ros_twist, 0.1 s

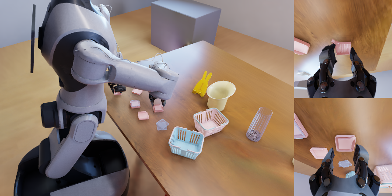R 358 -27 38, 0 1 -100, 98 -21 0, 57. L 158 200 30, 0 0 -100, -99 12 0, 38. Camera -40 -909 918, 26 71 -65, 94 -35 0

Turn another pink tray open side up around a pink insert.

right_twist: {linear: {x: -0.016, y: 0.005, z: 0.112}, angular: {x: 0.59, y: -0.31, z: 0.31}}
right_gripper: {position: 0.058}
left_twist: {linear: {x: 0.073, y: -0.035, z: 0.128}, angular: {x: -0.43, y: 0.17, z: 0.29}}
left_gripper: {position: 0.027}
